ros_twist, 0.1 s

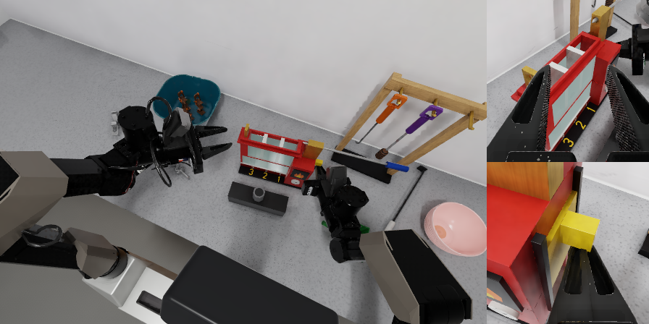R 471 -80 105, 84 47 -28, 49 -87 0, 0. L 354 158 279, 67 -73 -14, -73 -68 0, 40. Camera 128 4 727, 38 18 -91, 42 -91 0

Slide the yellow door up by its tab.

right_twist: {linear: {x: 0.000, y: 0.000, z: 0.000}, angular: {x: 0.00, y: 0.00, z: 0.00}}
right_gripper: {position: 0.000}
left_twist: {linear: {x: 0.000, y: 0.000, z: 0.000}, angular: {x: 0.00, y: 0.00, z: 0.00}}
left_gripper: {position: 0.040}
